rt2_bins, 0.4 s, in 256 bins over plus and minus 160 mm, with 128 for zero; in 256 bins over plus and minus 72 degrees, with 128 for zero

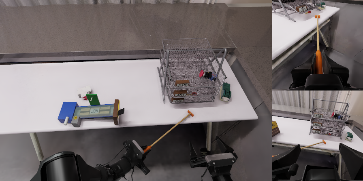R 185 -282 159, 97 7 -22, 10 -99 13, 100. L 200 -68 31, 51 -71 -49, -81 -58 0, 16. Camera 7 -2 773, 57 -4 -82, -4 -100 1

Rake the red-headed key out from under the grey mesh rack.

0 128 128 128 128 128 128 0 128 128 128 128 128 128 255
